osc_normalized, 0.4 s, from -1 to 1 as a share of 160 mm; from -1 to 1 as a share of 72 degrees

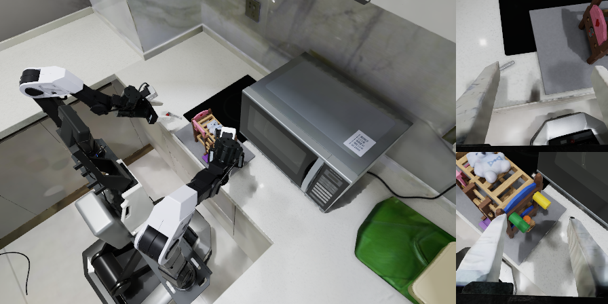R 365 -159 229, 68 50 -54, 60 -80 0, 57. L 320 192 152, 82 -19 -55, -22 -97 0, 80. Camera 37 -514 989, 35 39 -85, 74 -67 0

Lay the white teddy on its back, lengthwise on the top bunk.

done
